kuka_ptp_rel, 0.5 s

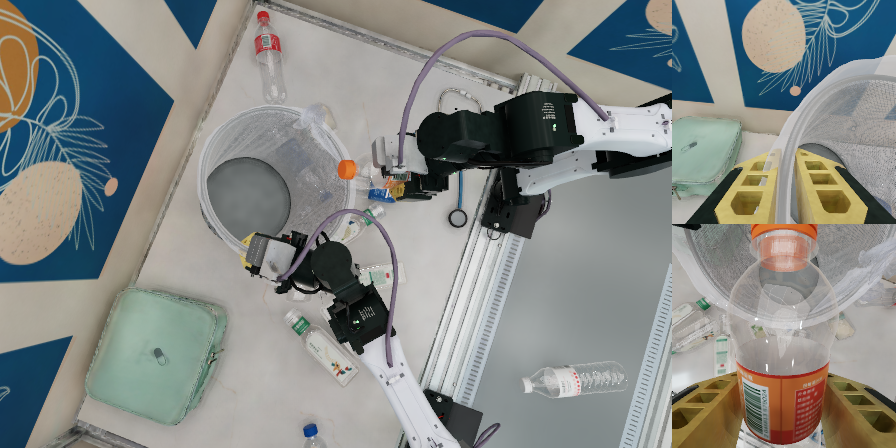R joints 24 76 94 -71 1 0, 289 -171 313, 55 24 -80, 41 -91 1, 54. L joints -42 107 92 -1 -43 -15, 478 37 313, 98 6 -20, 7 -99 7, 12. Camera 325 17 985, 4 -10 -99, -94 -35 0

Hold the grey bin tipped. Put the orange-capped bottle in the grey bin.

R: PTP_REL {A1 0.10, A2 0.07, A3 0.24, A4 -0.07, A5 0.35, A6 0.07}
R: GRIP(43.3)
L: PTP_REL {A1 -0.04, A2 -0.07, A3 -0.02, A4 0.23, A5 -0.63, A6 0.24}
L: GRIP(0.0)
